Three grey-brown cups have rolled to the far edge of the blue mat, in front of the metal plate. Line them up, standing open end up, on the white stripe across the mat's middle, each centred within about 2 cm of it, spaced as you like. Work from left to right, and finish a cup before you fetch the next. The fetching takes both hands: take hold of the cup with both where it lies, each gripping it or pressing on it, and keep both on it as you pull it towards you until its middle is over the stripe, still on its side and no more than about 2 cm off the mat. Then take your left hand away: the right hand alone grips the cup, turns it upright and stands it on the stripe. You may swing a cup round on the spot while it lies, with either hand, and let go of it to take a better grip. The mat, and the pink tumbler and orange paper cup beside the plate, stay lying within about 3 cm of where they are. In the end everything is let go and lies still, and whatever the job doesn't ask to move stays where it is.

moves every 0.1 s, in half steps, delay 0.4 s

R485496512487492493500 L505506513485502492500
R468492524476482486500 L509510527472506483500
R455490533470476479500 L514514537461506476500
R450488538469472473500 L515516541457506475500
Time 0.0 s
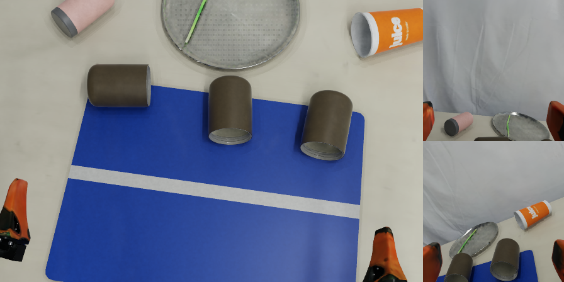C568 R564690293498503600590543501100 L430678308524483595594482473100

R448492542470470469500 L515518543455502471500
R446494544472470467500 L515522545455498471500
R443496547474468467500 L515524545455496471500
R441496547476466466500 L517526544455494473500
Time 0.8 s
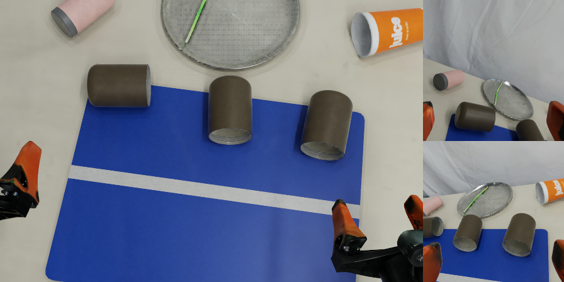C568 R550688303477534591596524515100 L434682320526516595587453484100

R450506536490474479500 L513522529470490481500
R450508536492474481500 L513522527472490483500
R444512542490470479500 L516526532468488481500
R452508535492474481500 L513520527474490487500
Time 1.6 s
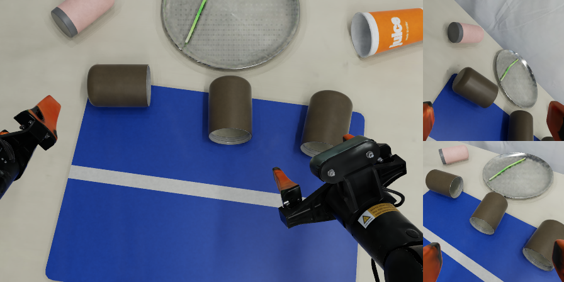C568 R530689319462558572589501546100 L438690333523548585572433519100

R440522543496470482500 L511528531472484481500
R446520538496470484500 L511522529476486485500
R442522539496470484500 L511526529474484483500
R438526543498468484500 L511530531472482481500
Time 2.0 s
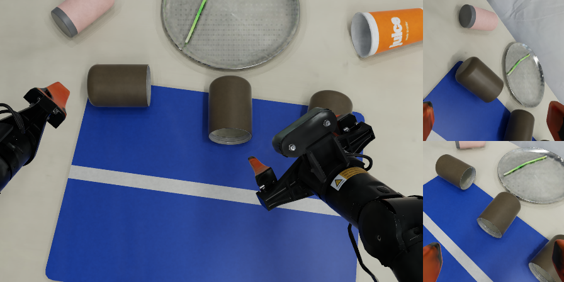C568 R522691325458564564581494558100 L440695338521559578565432534100

R442524539498470486500 L511528527474482483500
R442530539499468488500 L513528527474482481500
R438532541499466488500 L513530529474482481500
R440532541501468490500 L513528529474482481500
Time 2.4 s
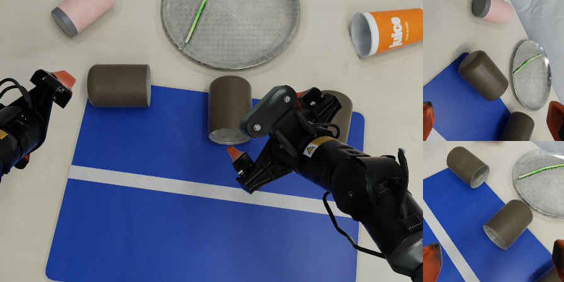C568 R512695333454570555568488572100 L442700343520569569555433551100

R438536539501468490500 L513530527474482481500
R436538541501466490500 L513532529474482481500
R440536539501468492500 L511532527476482481500
R440540539503466494500 L513532527476482481500
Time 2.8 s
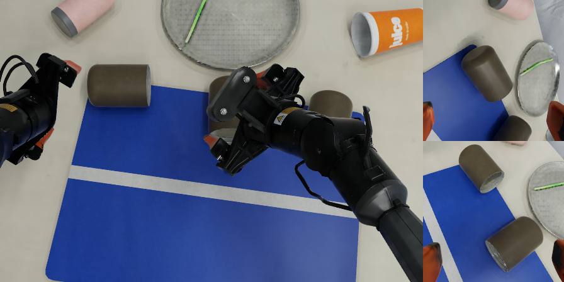C568 R504699340451573548555484582100 L444704348521576562545436563100

R438544539505466493500 L513532527474482481500
R438544539506466495500 L513532527474482481500
R438546539508466495500 L513534527474482481500
R438546537508466497500 L515534527476482479500
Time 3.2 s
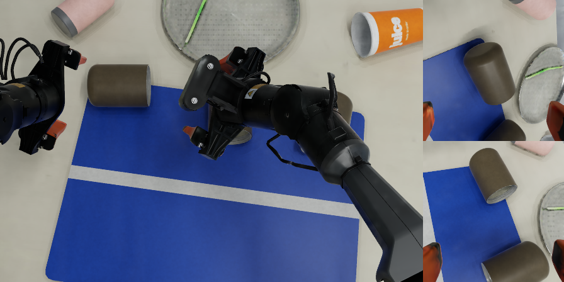C568 R495706347447575540539480590100 L445709353523581553532442575100

R441544535508470497500 L515532525476482481500
R458532521504478500500 L512522517482486486500
R466526516504482500500 L509518513485488488500
R469522513504482502500 L507518511487490487500
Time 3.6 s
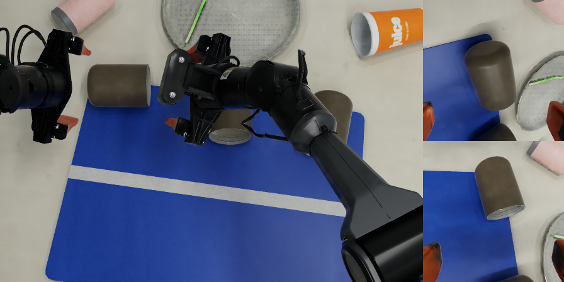C568 R484714355443575532519474595100 L447715358527586543518452586100

R469522513506484501500 L507518513487492487500
R473520511504486502500 L507516509489492489500
R477518507502488502500 L507512507491494491500
R478514504502488502500 L507508505493494493500
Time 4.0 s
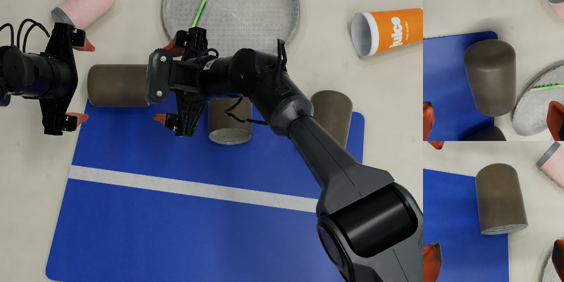C568 R478719360440575529509470595100 L449719361530588538509458590100

R480512504502490500500 L507508505493496493500
R480510504500490500500 L507508505493496493500
R482510502500492500500 L505508506491496493500
R486512502500492500500 L504508504491494495500
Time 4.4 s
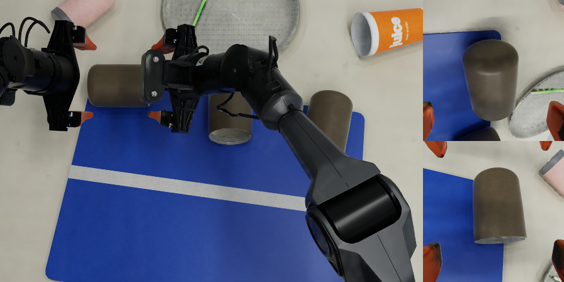C568 R475723362438574527503468595100 L449721363532588535504462592100

R490510499500494500500 L504504502493496495500
R494508497 L504502500496496496500
R493504495
R493502495
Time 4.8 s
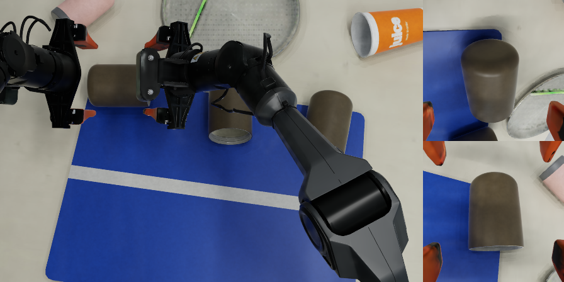C568 R473724364437573527501466594100 L450722364534588533502464593100

R493502495
R493502495
R495500494
R498500496
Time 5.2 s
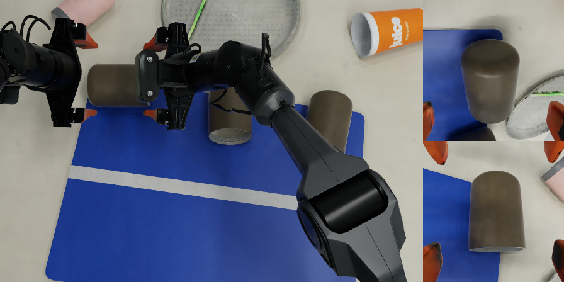C568 R473725364437573526499466594100 L450722364534588532501465594100

hold
hold
hold
R487522509 L505528511
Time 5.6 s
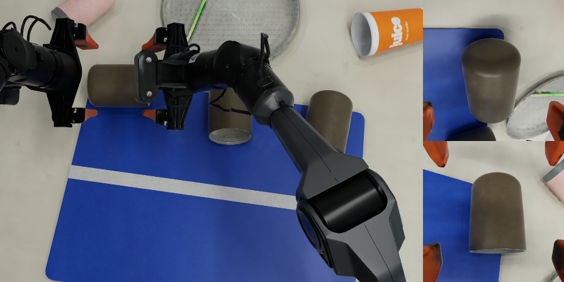C568 R472725364437573525499466594100 L450723364534588532500466594100

R474544519 L513554523
R470556523 L515566531
R480544516500498500500 L511546527
R483536514 L513536525506502501500
R486528516 L513530525508502501500
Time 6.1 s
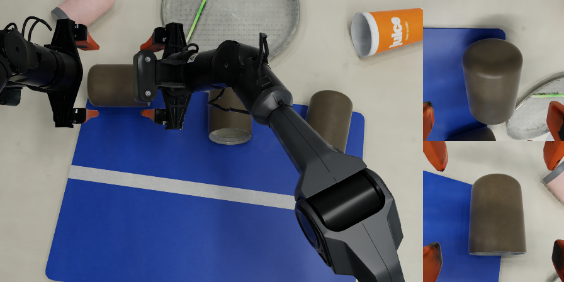C568 R471726364436573525498466594100 L450725364534589531499468595100

R486524516 L511530523508502501500
R487524513 L510526519506502501500
R491520511 L508520517506502501500
R493516509 L508516515
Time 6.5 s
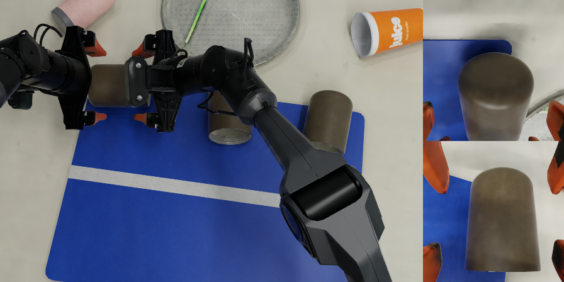C568 R467735366436573523497467594100 L452734368534589530498469595100

R495514509 L508514515506502501500
R495512509 L508512515
R497514506 L505512513
R499514506 L505512513
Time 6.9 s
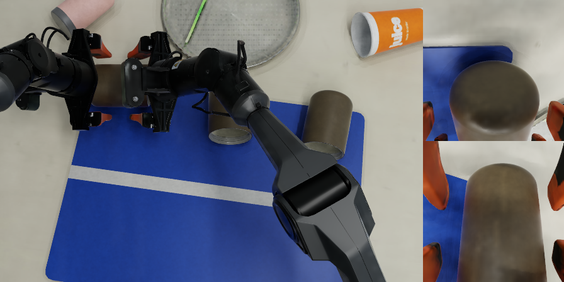C568 R465739368436573523496466594100 L453740370535589530498469595100

R500510504 L505506511
R502504504 L503502510
R502500504 L503498508
R502500504 L503496508
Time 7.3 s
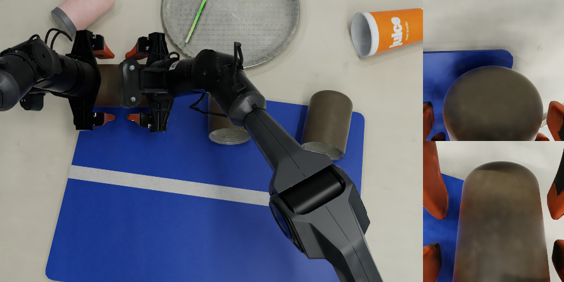C568 R463741369435572524496466594100 L453742371535589530498468595100

R504502502 L503496506
R504504502 L503496506
R504502502 L502498504
hold
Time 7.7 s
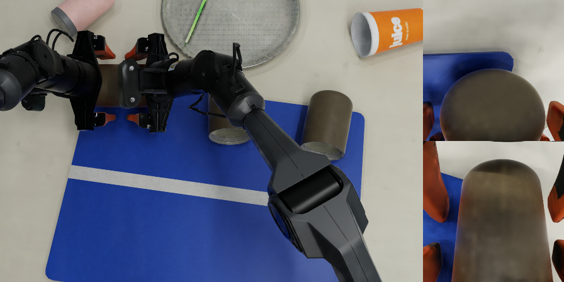C568 R463741370435572524497466594100 L454743371535589530498468595100

hold
hold
hold
hold
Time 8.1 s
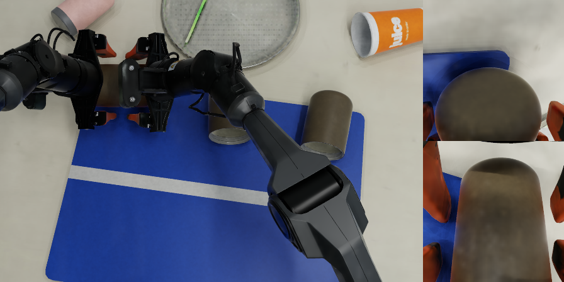C568 R463742370436573524497466594100 L454743372534588532499466594100

R500500500500500500460 L498500498500500500460
R500500500500500500460 L498500498500500500460
R500500500500500500475 L500500500500500500476
R500502498498500498485 L500498502500500500487
R500502498498500498485 L500498502500500500487
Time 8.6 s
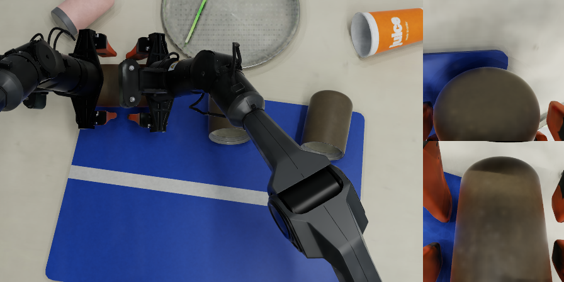C568 R464742370436573524497466594092 L454743372534588532499466594093

R500500498498500500485 L500498502500500500487
R498496478498498500490 L498492482498498500490
R496490460496496500490 L496486462496494500490
R493492434494492501490 L493488436494492501490
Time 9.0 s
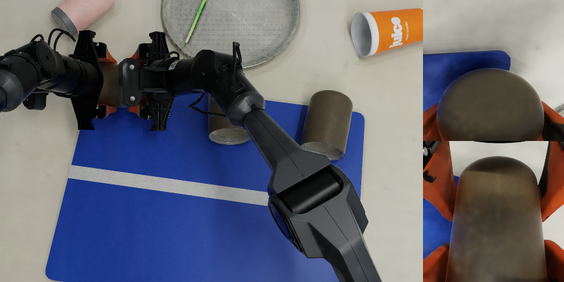C568 R464742370436573525497466594075 L454743371534588532499466594075

R490494425494490501490 L492490424496490500490
R490494429496492500490 L490490431498490500490
R490494429496492500490 L491490433500490500490
R492494426496490500490 L492488430500490500490
